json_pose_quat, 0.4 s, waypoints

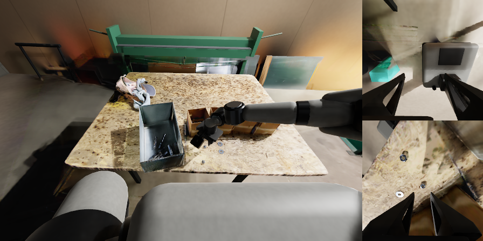R 420 -66 52, 0 0 -100, 68 73 0, 35. L 167 234 -341, 14 0 -99, 0 -100 0, 89. Base. Camera 63 60 564, 70 -1 -71, -1 -100 0
{"right": {"position": [0.420, -0.066, 0.052], "rotation": [0.002, -0.367, -0.930, 0.000], "gripper": 0.035}, "left": {"position": [0.167, 0.234, -0.341], "rotation": [0.002, 0.997, 0.001, 0.071], "gripper": 0.089}, "base": [0.000, 0.000, 0.000]}

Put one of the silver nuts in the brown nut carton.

{"right": {"position": [0.424, -0.067, 0.017], "rotation": [-0.001, -0.371, -0.928, -0.001], "gripper": 0.036}, "left": {"rotation": [0.002, 0.997, 0.000, 0.072]}}
